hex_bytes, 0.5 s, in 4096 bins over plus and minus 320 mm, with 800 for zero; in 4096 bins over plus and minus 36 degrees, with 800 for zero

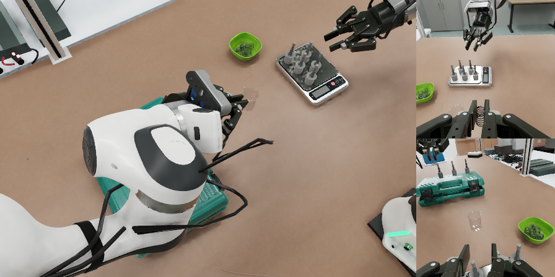R 338 639 596, -87 45 -21, -23 1 97, 34. L 74 564 358, 76 46 46, 52 -1 -85, 14. Camera 810, 1 90 43, 100 -1 0

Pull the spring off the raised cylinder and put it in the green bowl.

8FD74095A95F81A74A9D085476597F85D7E17DFFFF
